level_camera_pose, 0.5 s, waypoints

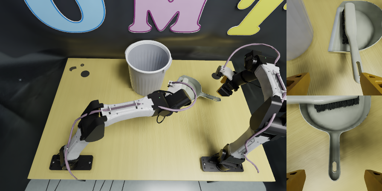R 419 696 500, -40 89 22, 51 1 86, 70. L 152 712 434, 25 68 69, 93 1 -36, 60. Camera 882, 2 85 53, 100 -2 0
R605674375460589522551501586070 L538678359525568569593501464060

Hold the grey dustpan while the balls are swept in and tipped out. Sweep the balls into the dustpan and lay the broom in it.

R605674375460589522551501586071 L538678358525567570594501465060
